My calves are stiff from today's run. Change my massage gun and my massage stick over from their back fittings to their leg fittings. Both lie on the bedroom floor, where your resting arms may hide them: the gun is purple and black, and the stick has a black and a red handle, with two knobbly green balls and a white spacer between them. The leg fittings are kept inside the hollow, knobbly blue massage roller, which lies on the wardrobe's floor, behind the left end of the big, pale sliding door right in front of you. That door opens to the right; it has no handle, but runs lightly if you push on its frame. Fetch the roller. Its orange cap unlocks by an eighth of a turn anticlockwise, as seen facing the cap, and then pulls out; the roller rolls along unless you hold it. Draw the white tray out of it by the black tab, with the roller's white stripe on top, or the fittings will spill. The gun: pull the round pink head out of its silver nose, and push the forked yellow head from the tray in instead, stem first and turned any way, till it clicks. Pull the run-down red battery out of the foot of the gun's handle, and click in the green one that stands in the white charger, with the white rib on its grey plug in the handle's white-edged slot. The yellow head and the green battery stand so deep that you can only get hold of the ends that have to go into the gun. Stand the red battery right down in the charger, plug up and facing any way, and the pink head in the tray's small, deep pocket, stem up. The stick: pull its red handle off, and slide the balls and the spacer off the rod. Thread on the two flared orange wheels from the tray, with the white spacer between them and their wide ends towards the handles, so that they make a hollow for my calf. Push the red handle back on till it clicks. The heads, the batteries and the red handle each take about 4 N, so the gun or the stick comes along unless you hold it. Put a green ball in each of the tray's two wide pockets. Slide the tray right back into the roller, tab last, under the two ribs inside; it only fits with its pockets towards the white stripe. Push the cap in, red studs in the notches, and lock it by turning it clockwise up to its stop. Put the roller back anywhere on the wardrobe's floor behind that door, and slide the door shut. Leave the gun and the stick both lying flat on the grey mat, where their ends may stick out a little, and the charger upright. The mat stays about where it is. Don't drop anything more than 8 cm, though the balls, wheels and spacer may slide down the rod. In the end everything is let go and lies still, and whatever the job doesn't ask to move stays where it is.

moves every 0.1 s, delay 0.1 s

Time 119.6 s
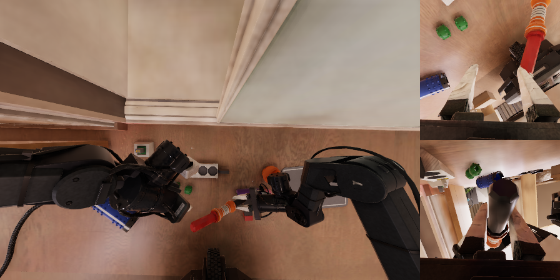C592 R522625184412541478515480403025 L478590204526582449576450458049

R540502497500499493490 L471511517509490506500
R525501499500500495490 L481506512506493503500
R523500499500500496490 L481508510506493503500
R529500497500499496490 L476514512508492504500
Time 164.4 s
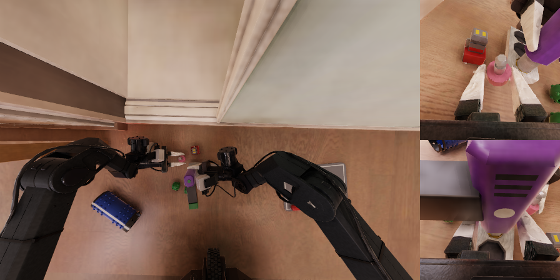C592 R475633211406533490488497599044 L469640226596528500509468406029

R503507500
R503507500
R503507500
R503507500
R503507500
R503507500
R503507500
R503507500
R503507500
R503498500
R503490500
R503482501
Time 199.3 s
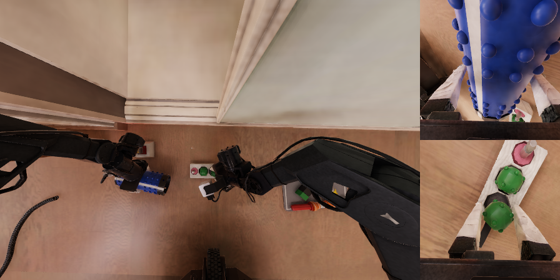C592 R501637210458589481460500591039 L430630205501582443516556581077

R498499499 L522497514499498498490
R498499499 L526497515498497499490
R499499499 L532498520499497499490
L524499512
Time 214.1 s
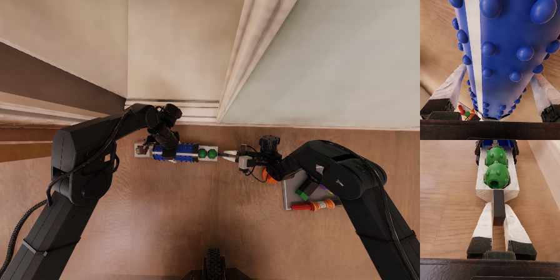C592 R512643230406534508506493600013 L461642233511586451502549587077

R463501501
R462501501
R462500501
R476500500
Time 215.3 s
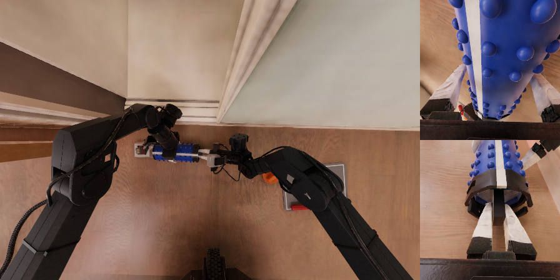C592 R485643232406534508506493600013 L461642233511586450502550587077

R492501500
R493501500
R493501499
R494501500
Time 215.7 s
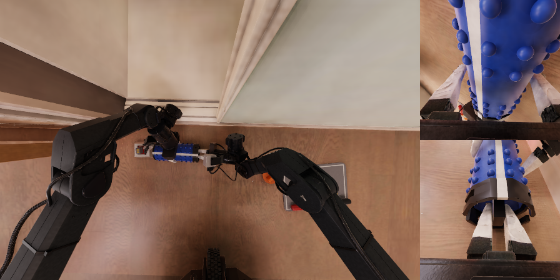C592 R481643232406534508506493600013 L461642233511586450502550587077

R493501500
R496500500
R498500499
hold
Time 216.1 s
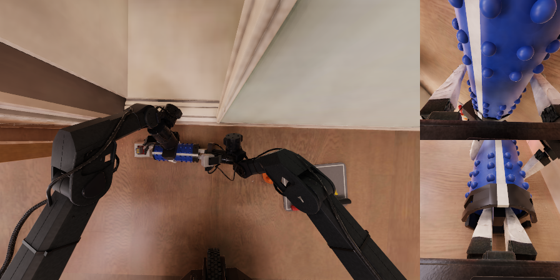C592 R479643232406534508506493600013 L461642233511586450502550587077

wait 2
R499500500500500500524
R499500500500501500524
R500501500500501500520
R503503500
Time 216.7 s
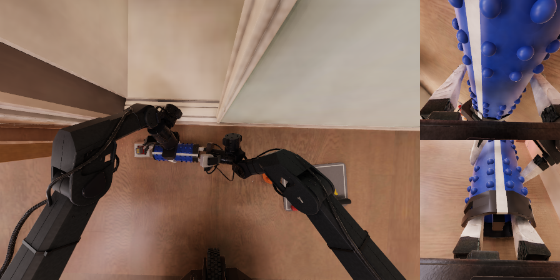C592 R478642232406533508506493600034 L461642233511586450502550587077

R504503501
R503503501
R503503501
R502501500
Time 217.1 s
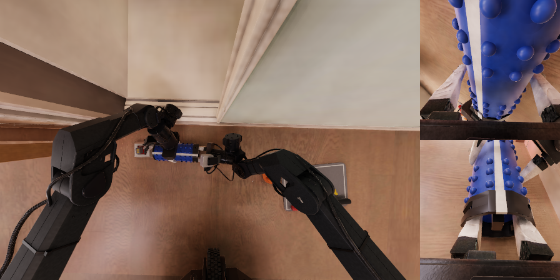C592 R478642233406533509507492600036 L461642233511586450502550587077

R500500500
R514495499
R528491497500499499500
R532491497
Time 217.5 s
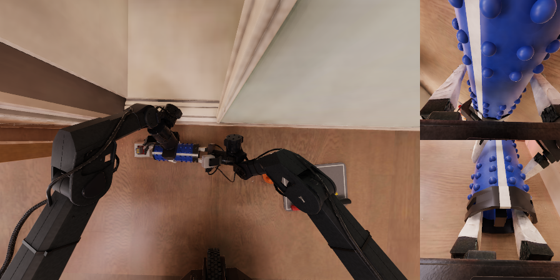C592 R481642231406533508506493600036 L461642233511586450502550587077

R533489500502498495506
R534488497503496493506
R528489497501497494500
R529491497502496491500
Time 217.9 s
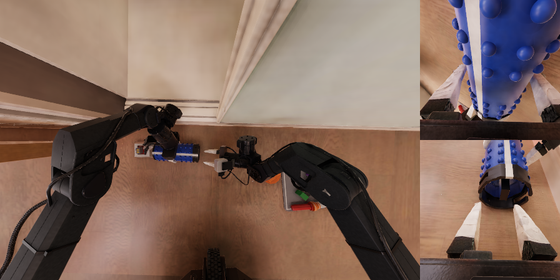C592 R493639228408539505502492600041 L461642233511586450502550587077

R533492493504494488500
R526492494503495490500
R527492494503495489500
R531493491504493487500
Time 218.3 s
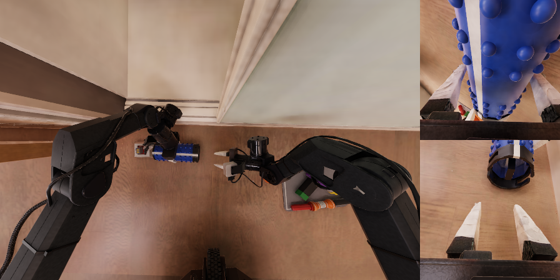C592 R505637226414552501494487599041 L461642233511586450502550587077

R525493492502495490500
R527493494503495489500
R531493491504493486500
R526493492502494489500
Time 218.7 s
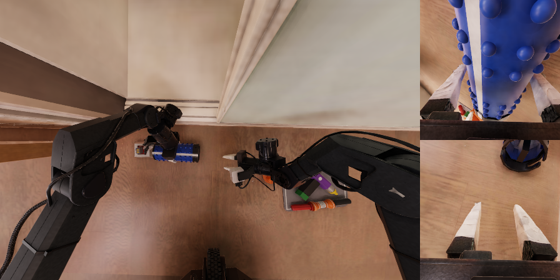C592 R515636222424565497483484597041 L461642233511586450502550587077

R527492494503495489500
R531493491504493487500
R526493492502495490500
R526493493503495489500
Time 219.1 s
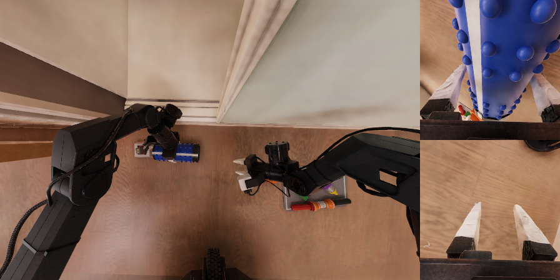C592 R526634219437577494472484595041 L461642233511586450502550587077

R531493490504493486500
R525494491503494490500
R526493493503495490500
R531493492504493487500
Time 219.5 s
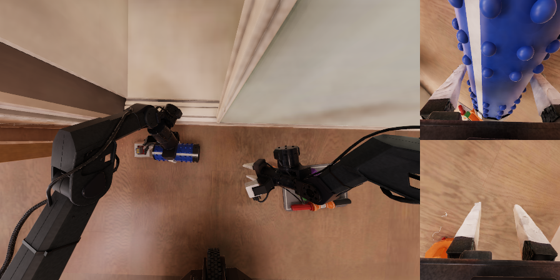C592 R537633215450587493462486591041 L461642233511586450502550587077

R526494492503494489500
R526494493503495489500 L495487502
R531493491504493487500 L489475504500500499490
R525494491503495490500 L489472504
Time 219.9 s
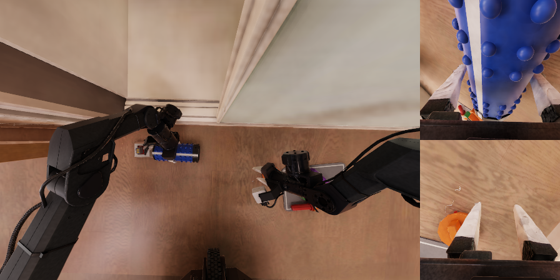C592 R548631212467594493451489587041 L461642232511586451502549587077

R525494491503495490500 L483464509499500498490
R530494490504493487500 L479458520501500497490
R526494490503494489500 L481460520
R521497491502495491500 L477462518500501497490
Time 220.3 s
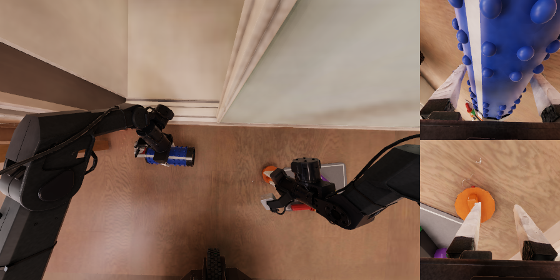C592 R559629208483598496443493582041 L455635231512584448504552585077

R521500493502495491500 L477465514499502495490
R521501493502496491500 L476466512498502496490
R512500494501498495500 L483473511
R506503494500498498500 L487476510500501498490
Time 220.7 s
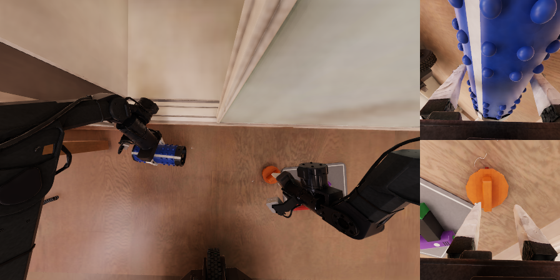C592 R566628207494600500438497578041 L447628233514582445509554584077

R505506496500498498500 L489478509500501496490
R505507496 L487478508499501497490
R504506497500499498500 L486480508
R503504498 L489482508500500499490
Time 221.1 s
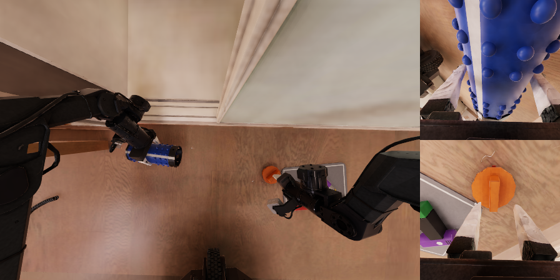C592 R568630206497600500437498577041 L443625233516581443513555582077

R503504498 L491482509500500498490
R503503498 L492482509
R502503499500499499500 L492483509500501499490
R501503499 L493484508
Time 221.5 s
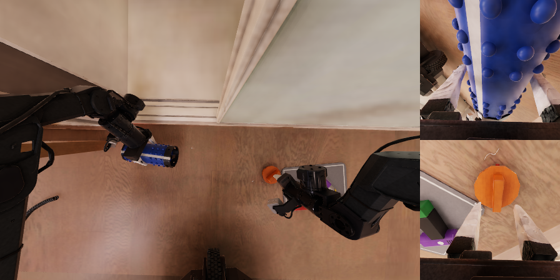C592 R569631205498600500436499577041 L440623234517580442515556581077

R501503499 L493484508
R501503499500499499500 L496485507
R501502500 L498485507
L500485507
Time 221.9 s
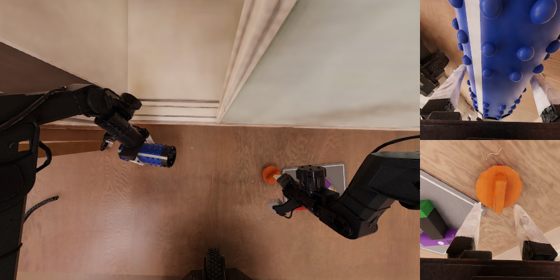C592 R570632205499600500436500577041 L438623234517580442515556581077

L500485507
L500485507
L500488506
L500493505
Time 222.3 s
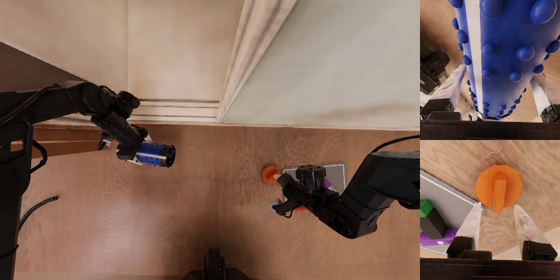C592 R570632205500600500436500577041 L438620235517580442515556581077

L500497502
hold
hold
hold
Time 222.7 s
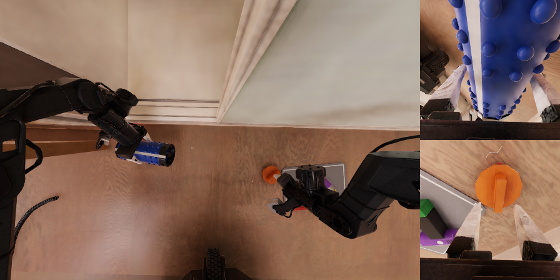C592 R570632205500600500436500576041 L438619236517580443515555582077

R498511501
R496522502500501500500
R497529500
R499531497
R500520496499501500460
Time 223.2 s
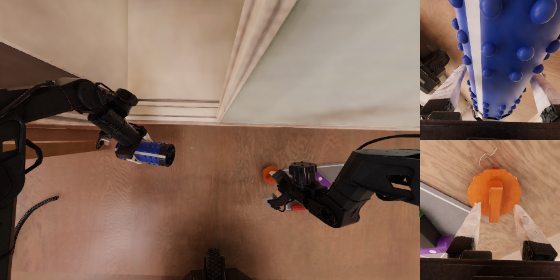C592 R569640206499600501436499577041 L438619236517580442515556582077

R501509497499501500460
R500501498499500500473
R500500499500500500487
R500500500500500500486
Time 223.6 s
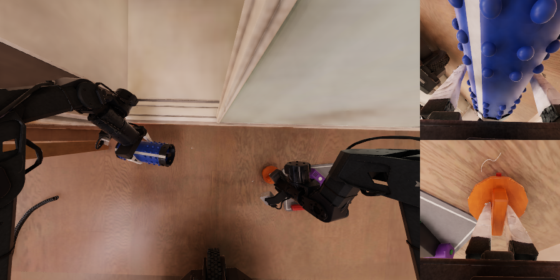C592 R569644205500600500436500577015 L438619236517580442515555582077

R500499500500501500486
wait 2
R493488503501499503490
R486475505502497505490
R475474510505495509490
R466479516507495513490
R476488511505496509490
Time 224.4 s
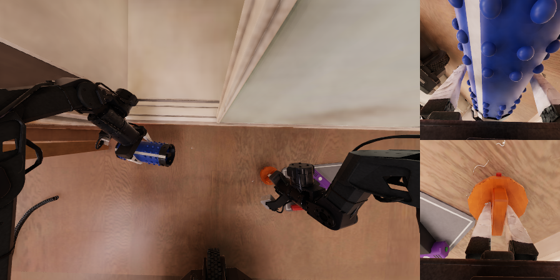C592 R563637207492600503434492574015 L438619236517580442515555582077

R476491510505496508490
R470492512506495511490
R468492512506495511490
R469491513506495511490
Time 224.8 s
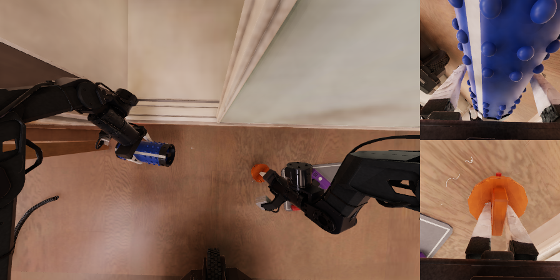C592 R554634210480598508431480570015 L438619236517580442515555582077

R465490515507494512490
R468491514507495511490
R468491514507495511490
R466490513507494512490
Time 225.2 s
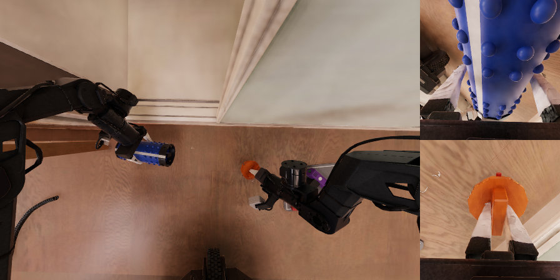C592 R541631215463592513431464562015 L438619236517580442515556582077

R468491511506495511490
R467491511506495511490
R465490512507494513490
R469491510507495511490
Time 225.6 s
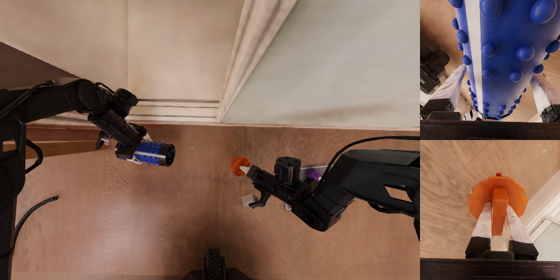C592 R528627219449584518434448554015 L438619236517580442515556582077

R469491509507495511490
R465490509507494513490
R470491509506495511490
R471492509507495511490
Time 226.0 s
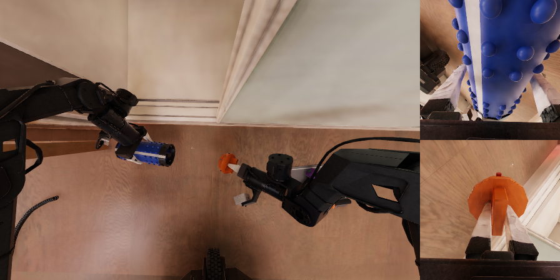C592 R516623223435573520439434544015 L438619236517580442515556582077

R467491509508494514490
R474493506505496511490
R474493506506495511490
R468490507508493514490
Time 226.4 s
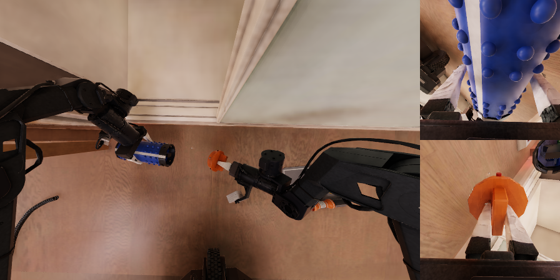C592 R506620226423560521448422534015 L438619236517580442515556582077

R463489508509493516490
R465490507509493516490
R468491506510493516490
R469492505510493516490
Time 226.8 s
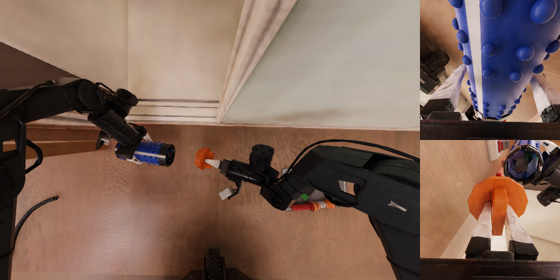C592 R495616229412543520461410521015 L438619236517580442515556582077

R471492505509493515490
R473493504508494514490
R483495503505497509490
R485497501504497506490
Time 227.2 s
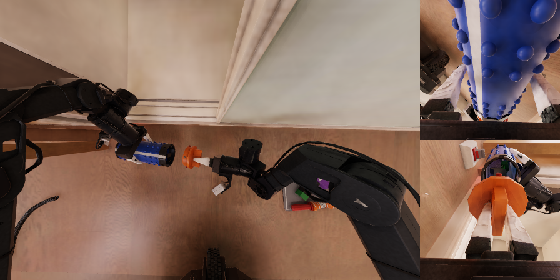C592 R484613232403520515480402506015 L438619236517580442515556582077

R485497500504497506490
R486496502503498505490
R488498500502499502490
R489499500
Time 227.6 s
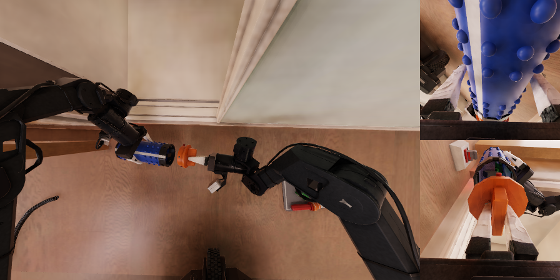C592 R479613232402514513486401502015 L438619236517580442515556582077

R489498500
R493498500
R494499500
R493499500
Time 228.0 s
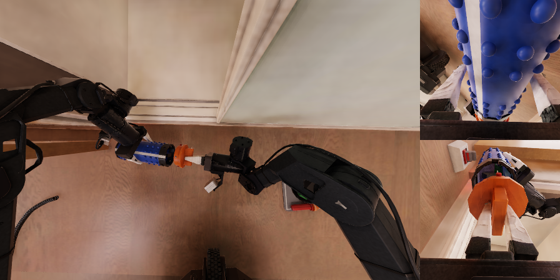C592 R477613233402514513486401502015 L438619236517580442515556582077

R492499500
R491498500
R493499500
R495498500
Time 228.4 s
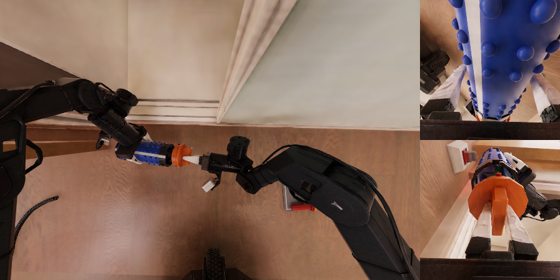C592 R475613233402514513486401502015 L438619236517580442515556582077

R497498499
R498498500
R498498499
R498498500
R498498499
hold
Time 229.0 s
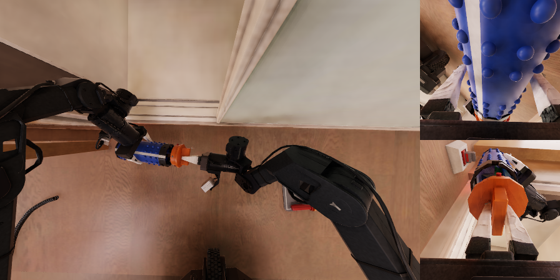C592 R474613233402514513486401501015 L438619236517580442515556582077

hold
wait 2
R498502499
R496503499
R495503499500500501490
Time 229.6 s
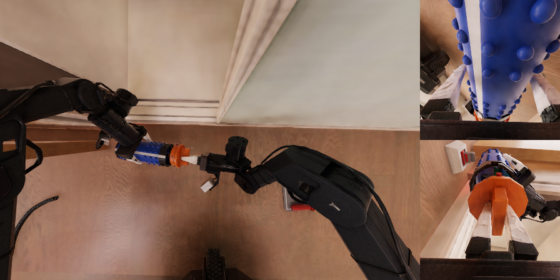C592 R473613233402514513486401501015 L438619236517580442515556582077

R495503499
R495503498
R494503498
R496502499
